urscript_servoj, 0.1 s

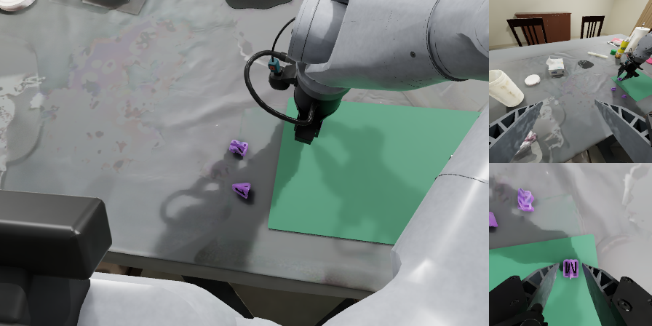R joints 4 -62 -45 -90 70 34 18, 398 -90 20, 4 17 -99, 98 -20 0, 36. L joints -1 56 5 -129 -62 25 -45, 247 397 296, 74 -31 -59, -38 -92 1, 82. Camera 14 -180 858, 33 21 -92, 13 -98 -17
servoj([0.0655, -1.0774, -0.7798, -1.5624, 1.2281, 0.5907, 0.3188]) # right
rq_move(145) # right
servoj([-0.0188, 0.9747, 0.0892, -2.2428, -1.0822, 0.4300, -0.7842]) # left
rq_move(1) # left

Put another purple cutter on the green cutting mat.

servoj([0.1694, -1.0336, -0.7672, -1.6502, 1.2443, 0.6487, 0.3550]) # right
rq_move(95) # right
rq_move(0) # left
